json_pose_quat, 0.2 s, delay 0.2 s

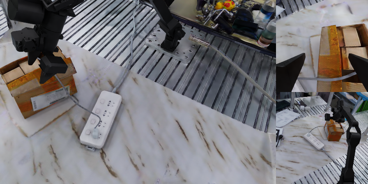R 497 -237 173, 49 -18 -85, -41 -91 -5, 85. Camera 762 200 690, -56 -23 -80, -49 87 9
{"arm": {"position": [0.497, -0.237, 0.173], "rotation": [0.034, 0.939, -0.210, 0.269], "gripper": 0.085}}

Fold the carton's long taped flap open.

{"arm": {"position": [0.505, -0.225, 0.146], "rotation": [0.038, 0.936, -0.222, 0.270], "gripper": 0.086}}
